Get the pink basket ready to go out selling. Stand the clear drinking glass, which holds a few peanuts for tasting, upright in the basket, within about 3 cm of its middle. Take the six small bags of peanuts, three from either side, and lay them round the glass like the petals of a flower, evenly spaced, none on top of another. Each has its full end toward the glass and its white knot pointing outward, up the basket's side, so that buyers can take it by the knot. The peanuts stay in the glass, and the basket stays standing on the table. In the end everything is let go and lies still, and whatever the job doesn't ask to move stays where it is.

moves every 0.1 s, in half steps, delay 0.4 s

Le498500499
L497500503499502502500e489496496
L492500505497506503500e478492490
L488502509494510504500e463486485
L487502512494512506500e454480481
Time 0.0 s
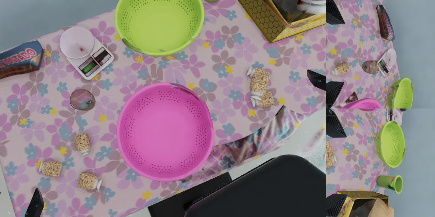C579 R609665319445558560571496570103e620647202 L406669232500560580600501499104e480649145

L486502516491514507500e446474478
L483504517488518509500e435468479
L482504521488520510500e425462479
L482508526486522510500e419454482
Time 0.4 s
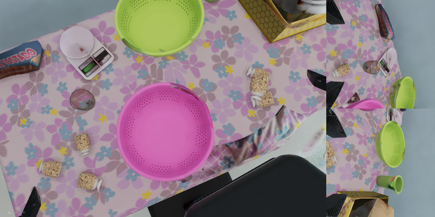C579 R609665319445558560571496570103e620647202 L404668233502561579600503495104e475647143

L484510528484524509500e412446485
L485512531483526511500e405440491
L486514533481528510500e404432500
L490518535480528510500e400426511
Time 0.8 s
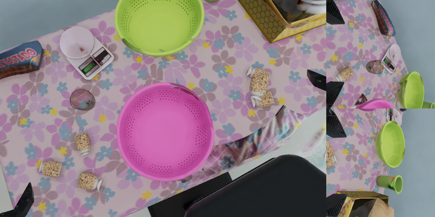C579 R609665319445558560571496570103e620647202 L400668237507567574598509483104e462641139

L491520537479528512500e401420522
L495526538479530512500e403416533
L497530539477530511500e405414546
L498534540475530510500e410412561
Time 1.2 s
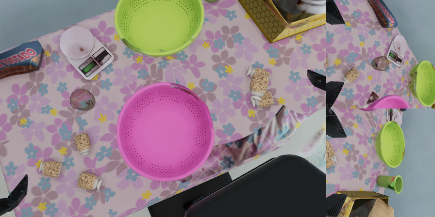C579 R609665319445558560571496570103e620647202 L398670243514574566594512467104e446631138

L504534542474530512500e416412574
L506538543476528513500e425414586
L510540544476530513500e436418596
L513546541474530512500e446426608
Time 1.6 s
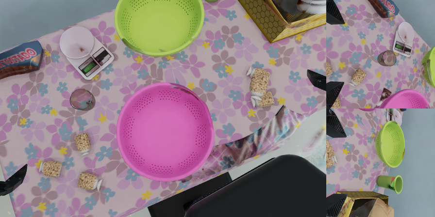C579 R609665319445558560571496570103e620647202 L396674253520584551583513446104e426613146

L514546543476528513500e458430617
L518548545478528513500e469440623
L522548544480528514500e482448625
L524544547482528515500e494454628
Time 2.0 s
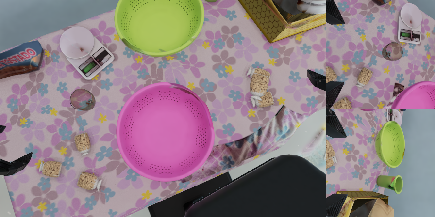C579 R609665319445558560571496570103e620647202 L397680261521591536572511431104e412599160

L527544550484526514500e505462629
L532546548484526514500e516472627
L534546546486526514500e524480621
L540544548489526513500e533488616
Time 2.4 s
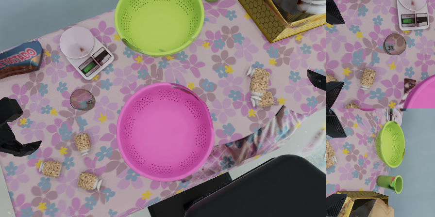C579 R609665319445558560571496570103e620647202 L401689272517597518555505417104e406586186

L541544545490524511500e538494607
L543542545492522510500e543500600
L545538542494522511500e545504588
L545534540495520509500e546506578
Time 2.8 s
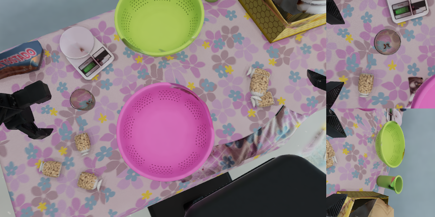C579 R609665319445558560571496570103e620647202 L407697282511599507540502408104e409580210

L545532535495518507500e545508569
L540530531497516508500e541510557
L535524526498514506500e536508547
L531520520499510504500e530508536
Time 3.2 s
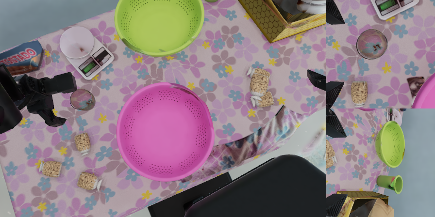C579 R609665319445558560571496570103e620647202 L416704292505600502526501403104e417579228

L521514514499508502500e523506525
L512510507e514504516
L501506503e506502506
hold
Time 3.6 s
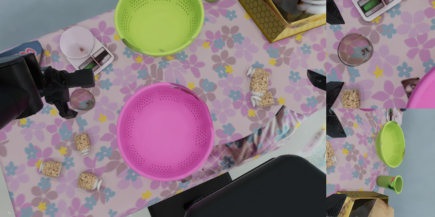C579 R609665319445558560571496570103e620647202 L424709298501600500516500401104e424581239

hold
hold
hold
hold
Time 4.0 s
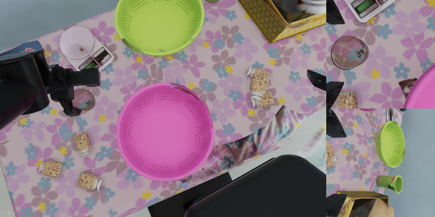C579 R609665319445558560571496570103e620647202 L426710300501600500513500401104e427581242

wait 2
L498510499
L494520500
L494528500
L496530501
L500530500
L502528501
L504528501
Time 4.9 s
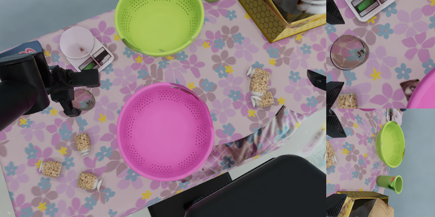C579 R609665319445558560571496570103e620647202 L425712300500600500513500401104e427583242

L504528501
L504530499
L504530499
L504526499
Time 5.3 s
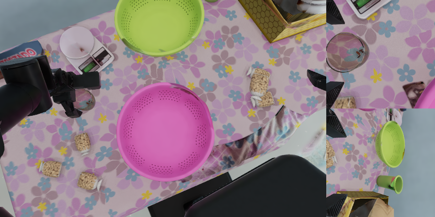C579 R609665319445558560571496570103e620647202 L424718300500600500513500401104e428588243

L504522501
L502512501500502500463
L504506501500502500463
L503502503500500500468
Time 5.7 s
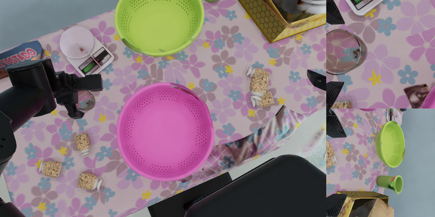C579 R609665319445558560571496570103e620647202 L424724299500600500513500401104e429593244

L501500503500500500484
L502500501500500500489
L503502499500500500489
L503490499500500500489
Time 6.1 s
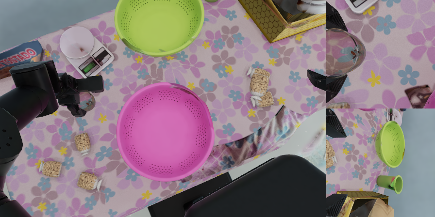C579 R609665319445558560571496570103e620647202 L424726300500600500513500401080e430595245

L503478499
L499468502
L494462504
L495464502
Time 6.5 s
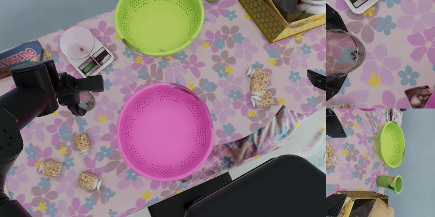C579 R609665319445558560571496570103e620647202 L424726300500600500513500401078e430595245

L495464502
L495464502
L495464502
L497464501
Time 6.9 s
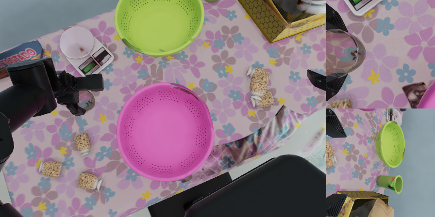C579 R609665319445558560571496570103e620647202 L425721299500600500512500401078e429590244

L497464501
L499464502
L499466502
L500466500
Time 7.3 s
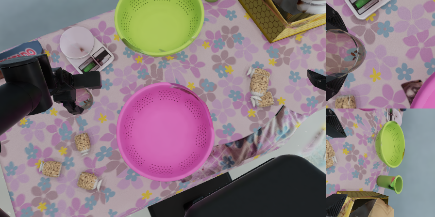C579 R609665319445558560571496570103e620647202 L425715300500600500512500401078e428585243

L501466498
L503464499
L503464499
L504464499
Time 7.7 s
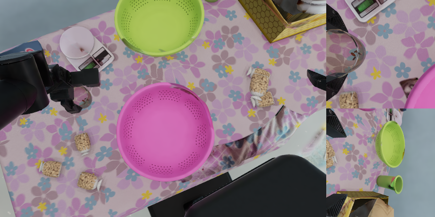C579 R609665319445558560571496570103e620647202 L426709299500600500512500401078e427581242

L504466499
L505466498
L505466498
L507468498
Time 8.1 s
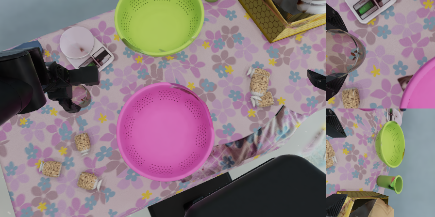C579 R609665319445558560571496570103e620647202 L427703299500600500512500401078e426576240

L507468498
L508468496
L510466497
L510468495
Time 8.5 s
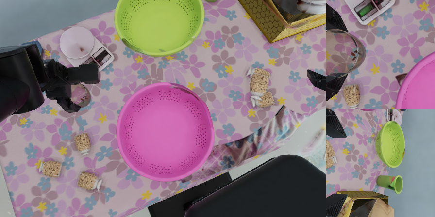C579 R609665319445558560571496570103e620647202 L428698298500600500512500401078e426571239

L510468495
L505478498
L500490500
L498496499
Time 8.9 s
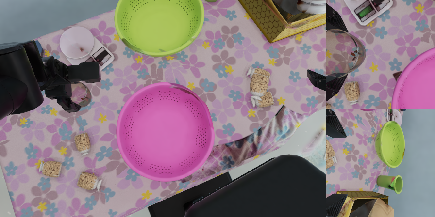C579 R609665319445558560571496570103e620647202 L431693297500600500512500401078e426567237

hold
hold
hold
hold
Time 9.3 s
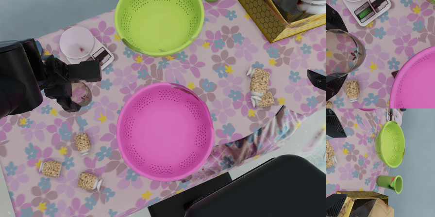C579 R609665319445558560571496570103e621647202 L432689297500600500512500401078e426564236

R502502501501500498500e504498501
R504506506499496491500e516492504
R507512509498492482500e535484510
R509516516497486473500e551474516
R510522519497482467500e564464523
R509526522498478459500e574454531
R509534522496472452500e579444539
R505538523495466449500e584434551
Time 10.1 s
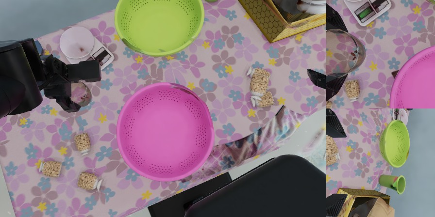C579 R611666321448563558568491572103e625644204 L432689297500600500513500401078e426564236

R500542523496462446500e582424561
R494546521497456444500e574418571
R486552516495450443500e566414583
R481560512497448444500e553412594
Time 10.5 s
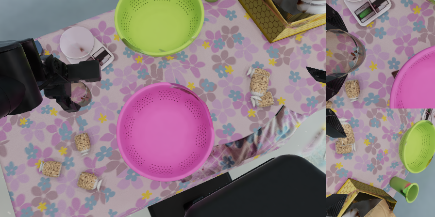C579 R613671326461578549550473582103e639635211 L432689297500600500513500401078e426564236

R473566505496442446500e541414600
R469572493493440449500e525418607
R465574485494438451500e511424610
R462578476493434455500e496430611
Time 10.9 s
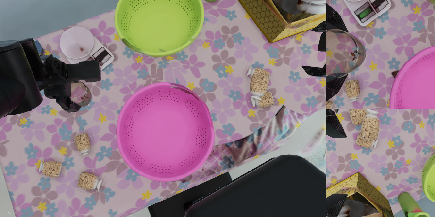C579 R612680331481590540510461592103e653619226 L432689297500600500513500401078e426564236

R462580465491434461500e484440609
R464578457491436465500e474452603
R467576450490438469500e465462596
R471572445491442473500e460472588
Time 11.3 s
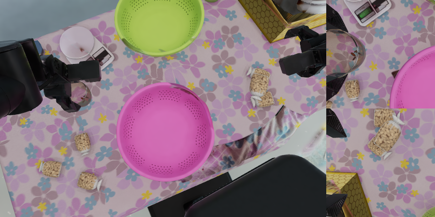C579 R606692332499594535458468585103e658604247 L432689297500600500513500401078e426564236

R475564446491448478500e458482576
R483556447490456481500e460486564
R484542460492464487500e465490551
R491532465493474491500e474496535
